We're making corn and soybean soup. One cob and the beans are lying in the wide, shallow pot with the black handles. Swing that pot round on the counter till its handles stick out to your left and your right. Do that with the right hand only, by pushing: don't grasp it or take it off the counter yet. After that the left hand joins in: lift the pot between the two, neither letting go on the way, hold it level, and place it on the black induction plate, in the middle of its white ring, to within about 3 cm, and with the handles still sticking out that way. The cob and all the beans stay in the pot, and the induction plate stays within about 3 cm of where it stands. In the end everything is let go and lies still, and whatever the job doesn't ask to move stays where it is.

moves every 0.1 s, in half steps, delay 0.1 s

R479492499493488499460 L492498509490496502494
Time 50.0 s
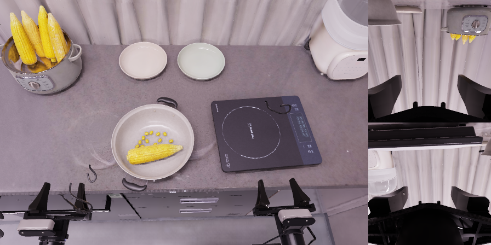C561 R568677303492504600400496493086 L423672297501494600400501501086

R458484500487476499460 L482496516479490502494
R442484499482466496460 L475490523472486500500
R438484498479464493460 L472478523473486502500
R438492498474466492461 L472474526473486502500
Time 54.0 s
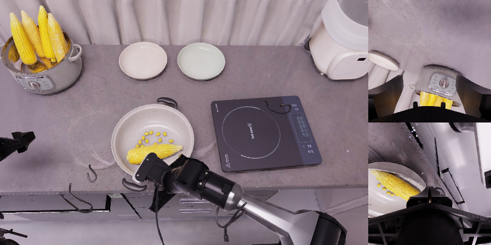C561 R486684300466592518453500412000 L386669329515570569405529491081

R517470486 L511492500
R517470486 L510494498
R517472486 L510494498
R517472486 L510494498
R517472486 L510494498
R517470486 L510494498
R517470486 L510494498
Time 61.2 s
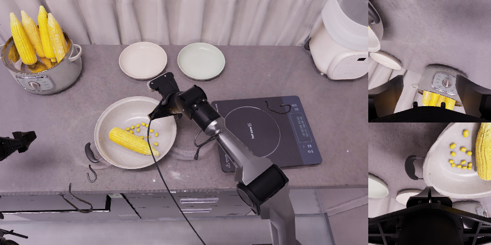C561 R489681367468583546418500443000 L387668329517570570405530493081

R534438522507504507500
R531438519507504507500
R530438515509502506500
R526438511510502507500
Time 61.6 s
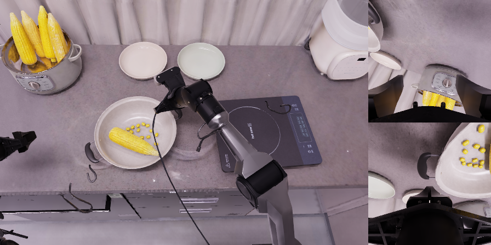C561 R493682372469584546417500444000 L387668329517570570405530493081

R521436507510502507500
R520434505510502507500
R518432507510502507500
R521432507510500507500
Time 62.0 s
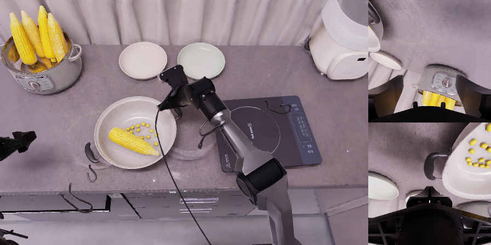C561 R495683374470583546416500445000 L387668329517570570405530493081

R518430504510500507500
R514432497510500507500
R511430491510500507500
R510430490510500507500
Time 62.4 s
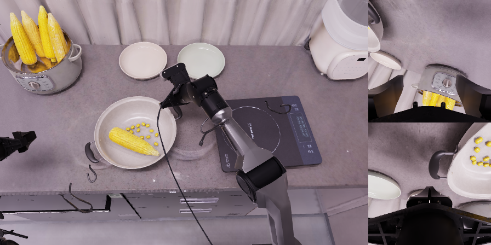C561 R496683376470583546416500445000 L387668329517570570405530493081

R510430490510500507500
R510430490510500507500
R510430490510500507500
R510430490510500507500
R508436491509500506500
R507448493506500506500
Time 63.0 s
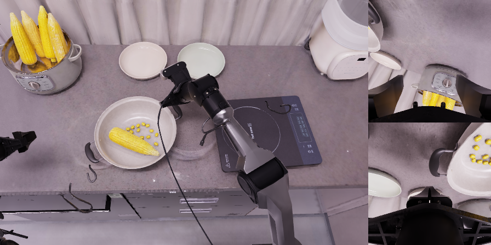C561 R497679375469582548416500445000 L387668329517570570405530493081

R503468494
R501480496
R500480497
R501480499
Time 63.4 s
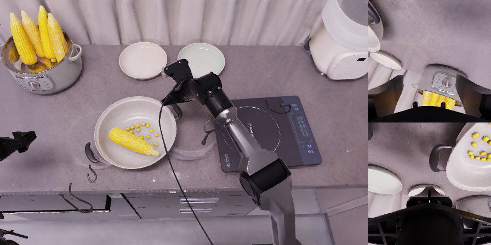C561 R497677375468582548416499445000 L387668329517570570405530493081

R501480499
R500480497
R500480497
R500480497
R500480497
R500480497
R500484500
R500486500
R500486500
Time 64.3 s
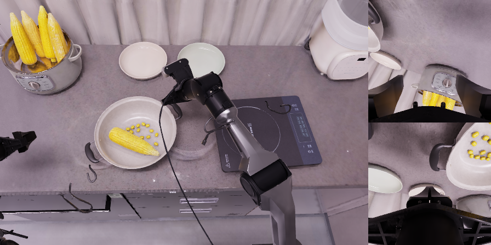C561 R497676375468581548416499445000 L387668329517570570405530493081

R499488499
R500488500
R500488500
R486488506504498501500
R472490512506498503500
R459508516507494504500
R452534515506490503500
R454552519506488503500
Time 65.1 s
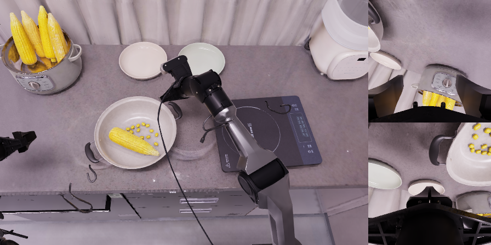C561 R494676377466580550417500444000 L387668329517570570405530493081

R455556523507488504500
R458554529507492504500
R459550536506494503500
R461542534504496504500
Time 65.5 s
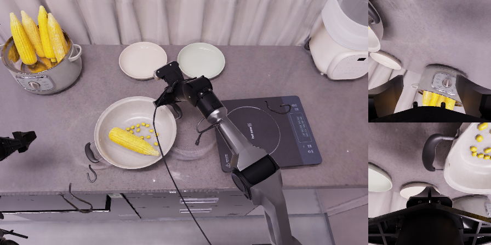C561 R488687381463578550420500440000 L387668329517570570405530493081

R459532533504498504500
R468520519504498504500
R477514506
R489504492
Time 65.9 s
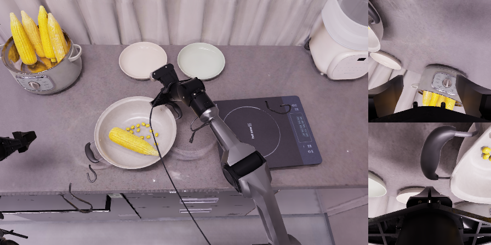C561 R486694386463578549420500440000 L387668329517570570405530493081

R496496484503500503500
R505488472500500500500
R511478463499502499500
R518480453496502496500
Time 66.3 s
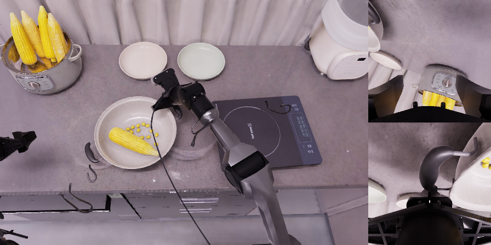C561 R487696383464580548420500440000 L387668329517570570405530493081

R522490446493502493500
R526498436487504490500
R527504426484504487500
R530508415479504485500
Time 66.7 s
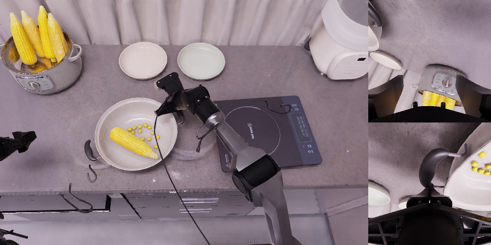C561 R492694374467583545419500442000 L387668329517570570405530493081

R533514406476504482500
R523514428480502486500
R522518435483502486500
R525520437483502486500
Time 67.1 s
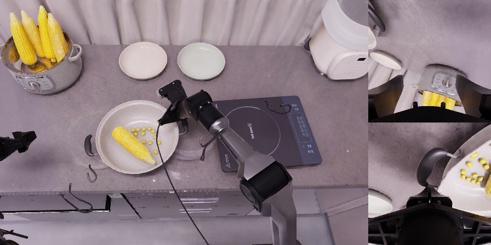C561 R496693364473588539418500443000 L387668329517570570405530493081

R532500450487512496500
R535480464493522504500
R531470474499532516500 L524502507
R525464483504538521500 L547502515
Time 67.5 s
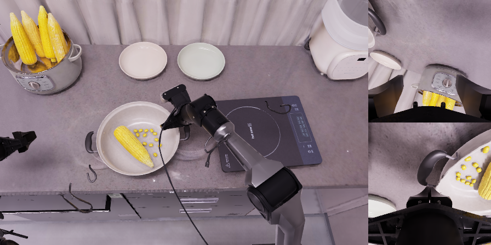C561 R500690357474589538413496450000 L388668329517570570405530494081

R521466487510542524540 L560506519497500500500
R517470488512542525540 L560512519
R511476480512540525540 L555516518
R505480474513538524540 L553518518
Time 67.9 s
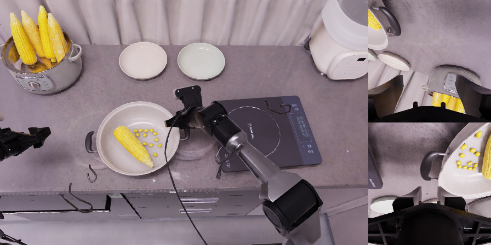C561 R504683355473583549405485473045 L400667333519570569405530496081

R501486465512536522535 L550518518
R500490460512534520519 L548518519497496503500
R502496452512532517505 L545520519
R502500446511528514500 L544522521
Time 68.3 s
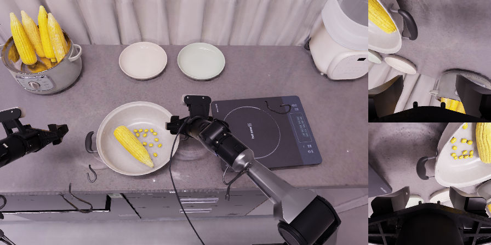C561 R504680347474576560404474492079 L411669336521570568405531497081

R500504466510518507500 L541526521499496504500
R498508487507508501500 L534526519
R496510501504500496500 L524526518500498506500
R497514506503498494500 L511528514
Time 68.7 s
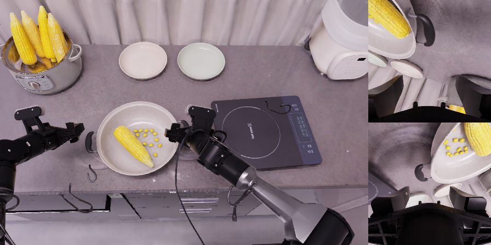C561 R504678342475572564405468500079 L420672338522571567405532498081

R497514506503496491500 L502532513499498504500
R497516506503496491500 L494532511
R499516504503496491500 L493530510
R497514506503498491500 L494528511
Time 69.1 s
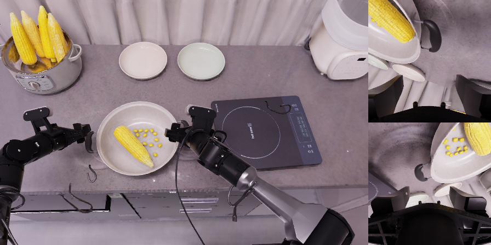C561 R504678342475572564405468500079 L423675339523571566406533498081

R497514506503498491500 L496526510
R499514507503498491500 L496526510500498506500
R500516506503496491500 L493524510
R500514506503496491500 L489518509
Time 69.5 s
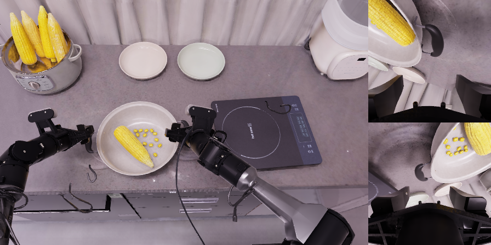C561 R504678342475572565405468500079 L424677339524571566406533498081

R499516507501496490500 L487514507500498506500
R497516506500496492500 L486512506500498506500
R497514506503496491500 L486512506501498507500
R497514506503498491500 L486512506501498507500
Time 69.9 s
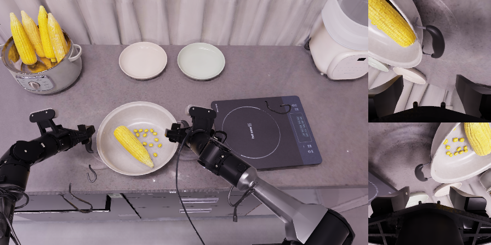C561 R504678341475572564405468499079 L425678339524571566406534498081

R499514507503498491500 L483512506499498507500
R499514507503498491500 L483512506499496507500
R499516507501498490500 L485512507500496506500
R499516507501496490500 L483510506501496507500
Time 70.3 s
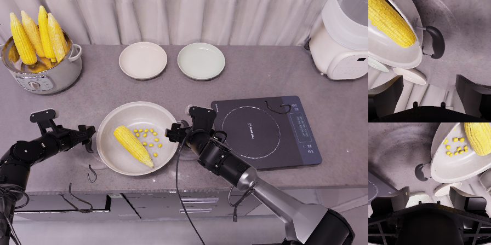C561 R504678342475572565405468500079 L425678339524571566406534498081

R499514507503496491500 L483510506501498507500
R499516507501498493500 L483510506501496507500
R497516506501498493500 L483510506501496507500
R497514506501498493500 L483510506499496507500
R497516506501496493500 L483510506499496507500
R497516506501496490500 L483510506500496506500
R497516506503498491500 L484510504501498507500
R497516506503498491500 L484510504500498508500
R499516507500498492500 L483510506499496507500
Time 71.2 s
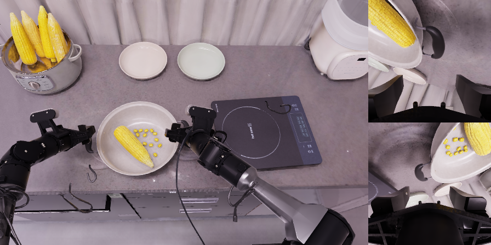C561 R504678342475572565405468500079 L425678339524571566406534499081

R499516507501496490500 L483510506500496506500
R497516506501496490500 L484510504500496506500
R497516506501496490500 L484510504500498508500
R497516506501496490500 L483510506500496506500
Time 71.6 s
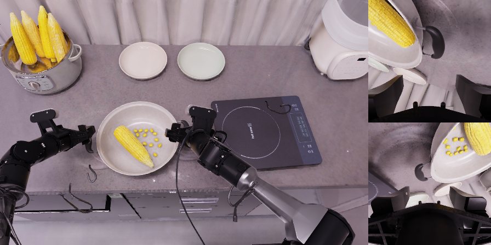C561 R504678342475572565405468499079 L425678339524571566406534499081

R497516506501496490500 L483510506500496506500
R497516506501496490500 L483510506500496506500
R497516506501498493500 L484510504500496506500
R497516506501498493500 L483510506500496506500
R497514506501498493500 L483510506500496506500
R499514504501498493500 L484510504500496506500
R499516504501498493500 L484510504500496506500
R500516506501498493500 L483510506499496507500
R504518521500492494500 L490510485500488503500
R509518534499484496500 L495510465500482500500
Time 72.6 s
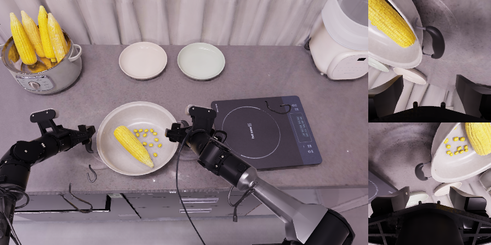C561 R504678342475572565405468498079 L425678339524571566406534498081

R502534538499474499500 L498526467501472496500
R492550537499470499500 L497540483503466494500
R479566533500478500500 L497558509503474497500
R473576527499486499500 L496562521503484503500
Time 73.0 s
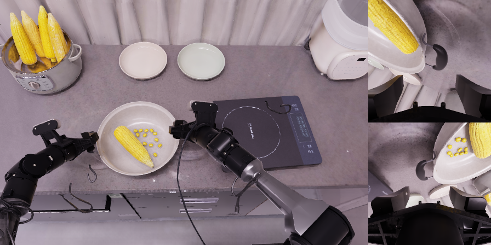C561 R504682347466572560407468485079 L428683334520570568410541484081

R475572523 L496558527503492508500
R483552517 L492544523502496510500
R486542514 L493538518503498511500
R486538514 L493534516503500511500
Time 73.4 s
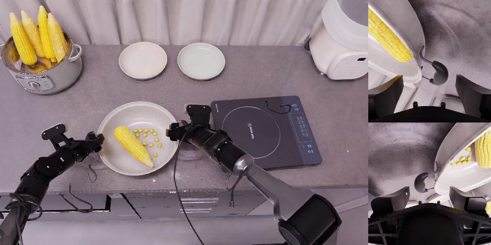C561 R502690349464573559407468484079 L430690337518570569411542482081

R486538514 L495536514502500510500
R487538510 L492534511502500510500
R487534507 L492530509502502510500
R487530507 L493528507500502511500
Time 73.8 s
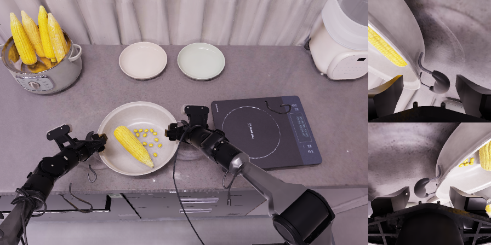C561 R501694351465573559407468484079 L431694338518569570411542482081

R487530507 L494528506500502511500
R487528504 L494528506499502510500
R487524504500500500460 L492524503499502510460
R490520504500500500460 L492520503499502510460
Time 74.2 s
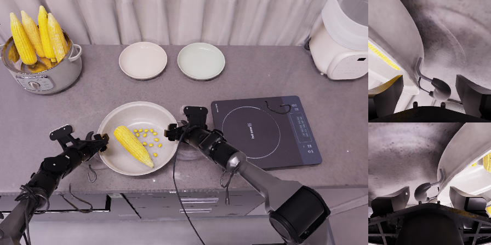C561 R501696352465573559407468485065 L431696340518569570411542482066

R492516503500498500460 L492518500497502511460
R490514502500498500460 L493516499497504511460
R490514502500498500460 L493514499499504510460
R490512502500498500460 L493514499499504510460
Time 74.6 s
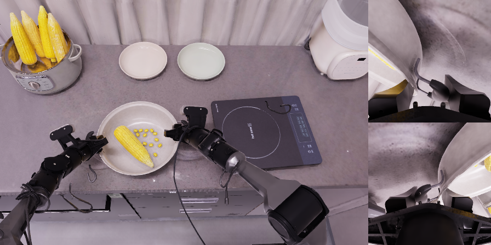C561 R501697352466573559406468486048 L431696340518569571411542481046

R490514502 L493514499499504510460
R490514502 L493514499496504510490
R490512502 L494514497496504510490
R490512502 L494514497496504510490
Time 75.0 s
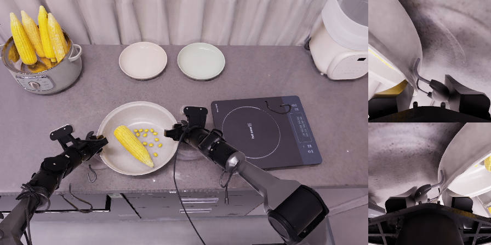C561 R501697352466573559406468486048 L431696340518569571411542481046

R490514502 L494516497499504510490
R490514502 L494516497499504510490
R490514502 L494516497499504510490
R490514502 L494514497496504510490
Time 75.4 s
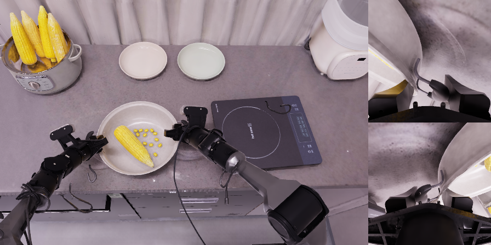C561 R501697352466573560406468485048 L431696340518568571411542482046

R492514500 L494514497496504510490
R492512500 L494514497496504510490
R492512500 L494516497499504510490
R492514500 L494516497499504510490
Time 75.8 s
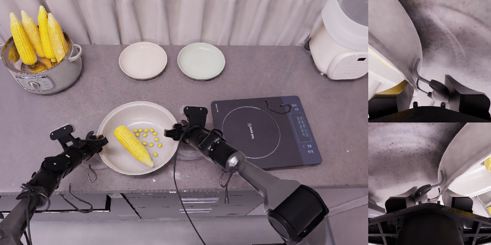C561 R501697352466573560406468485048 L431696340517569571411542481046

R492514500 L493516496499504510490
R490514499 L493514496496504510490
R490514499 L493514496496504510490
R490514499 L493514496496504510490
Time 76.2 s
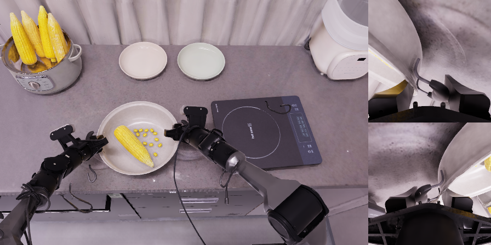C561 R501697352466573560406468485048 L431696340517569571411542481046

R490514499 L493516496497504511490
R490514499 L494516497499504510490
R492512500 L494516497499504510490
R493512499 L493516496497504509490
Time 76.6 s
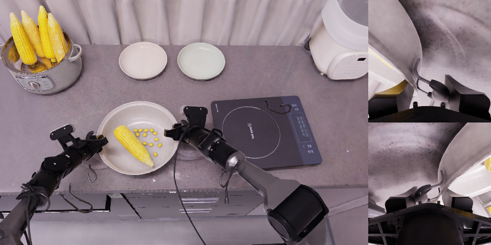C561 R501697352466572560406468485048 L431696340517568571411542481046

R491512497 L493514496496504510490
R491512497 L493516496496504510490
R489490503506498503490 L492498500502504510490
R486468506511496506490 L487482504507502510490
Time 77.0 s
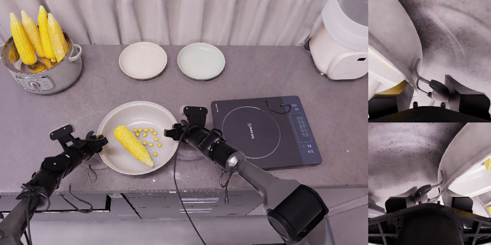C561 R500697353466572560407468485048 L431696340517568571411542481046

R493444507511496506490 L490454507510502510490
R501420507510496504490 L492426511511500511490
R521402510510498504490 L512400517516500510490
R537388514511498506490 L534382525518502510490
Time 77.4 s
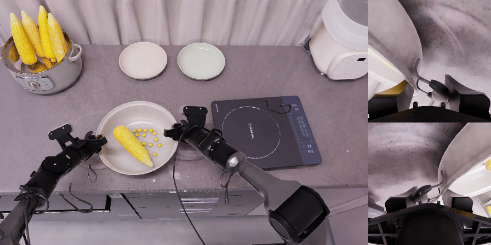C561 R501693352465572560407467485048 L432692340517569570411541481046

R554398516513498504490 L553390529520504508490
R561412518511498506490 L563402530520506508490
R538432515511498506490 L541424526523504508490
R544442515513500504490 L548432528523506508490
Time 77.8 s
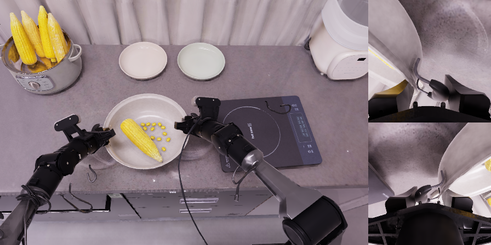C561 R511684353465573559407467485048 L441683341518570569411541481046

R554448516513502507490 L560434530524510510490
R571452516513504507490 L578432534524512510490
R579456519511504506490 L588436536524512507490
R558458518513504504490 L565442533526512508490
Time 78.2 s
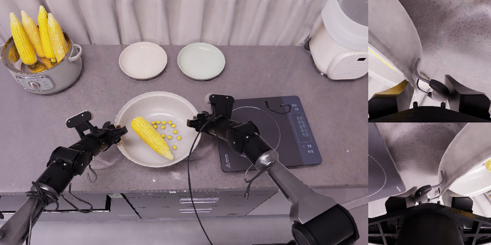C561 R521682353466573559407467487048 L451681342518571568411541481046

R558460518511504506490 L570444535527514507490
R568464519511506506490 L577444536526516508490
R560468516511506506490 L568446533524514507490
R564468515511506506490 L573444535526516508490
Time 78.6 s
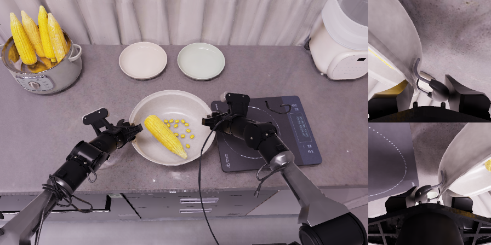C561 R531682354467573559406467488048 L462680343519571568410541483046

R571468516511506506490 L580442536527518507490
R555468515511506506490 L565442533526516505490
R560468513511506506490 L571442533526516505490
R568468513510506507490 L577438533527518507490
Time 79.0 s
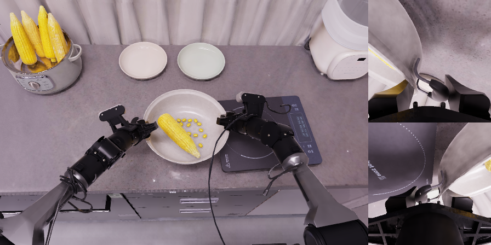C561 R541682354467573560406466491048 L471680345520571567410540485046

R579468513510508507490 L591436536528518505490
R584466512510508507490 L594434536528518505490
R584466512510508507490 L594432536530518504490
R581466512510506510490 L592430534530518504490
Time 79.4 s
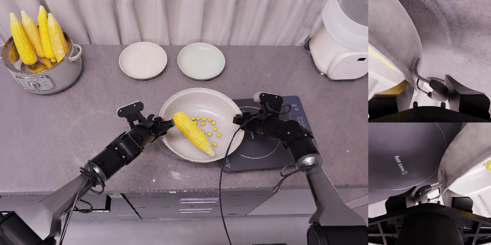C561 R555682354469573561406466493048 L485679348523571566409540488046

R575468512510506510490 L588428533528518502490
R571468510509504511490 L585424533528516502490
R564468512509504511490 L578424532530514504490
R560468513509502511490 L574424530528514502490
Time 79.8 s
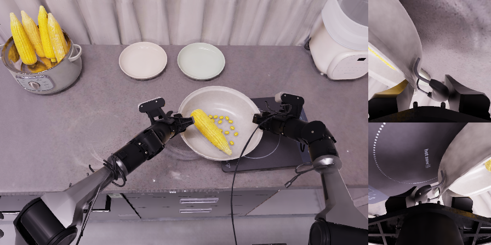C561 R570681354471572563406466497048 L499679350525571566409540492046

R553468515510502513490 L568422530530512501490
R548468516510500513490 L565420530530512501490
R545468516510500513490 L563420528530510501490
R543466516510498513490 L560418528530510501490
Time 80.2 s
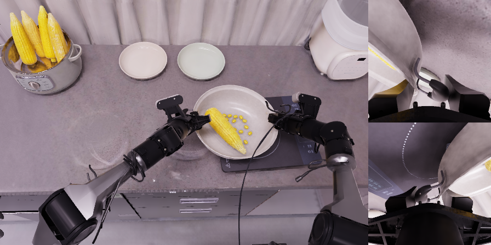C561 R581682355473572564406465499048 L511679352526571566409540494046

R540468517511498514490 L557418525531510500490
R537470517511498514490 L554418525531508500490
R533480518511496514490 L551426525531508500490
R527484518511496514490 L546430525531508500490
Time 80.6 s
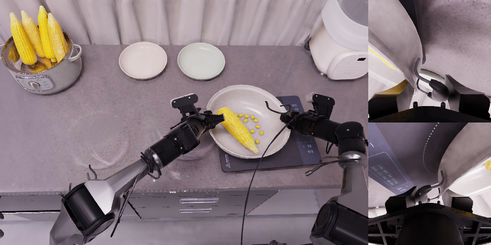C561 R591683356473572564406465499048 L520680354527571565408540494046

R512480517513496515490 L531428522531508500490
R496482516513496515490 L516430521531508500490
R489486514510496515490 L509436520530508501490
R486490511509496514490 L507440518528508500490
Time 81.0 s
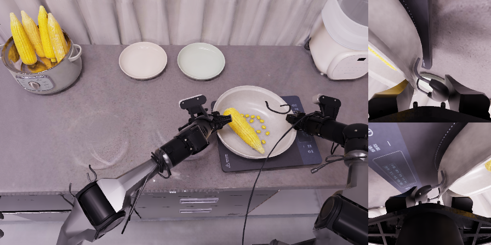C561 R595685356472571565406465498048 L524682354527571566409540494046

R486492509507496515490 L506442520528508500490
R486494509504496516490 L504448518525508503490
R485498507502498516490 L504452518524508504490
R484502504500498514490 L502456518521508504490
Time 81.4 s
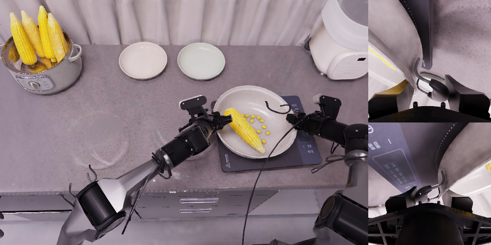C561 R595685357472570565406466497048 L524682354527570566409540494046

R484504504499498516490 L502462518520508505490
R483506503499498516490 L500464517520508505490
R483504503499498516490 L500464517520508505490
R483504503499498516490 L500464517520508505490
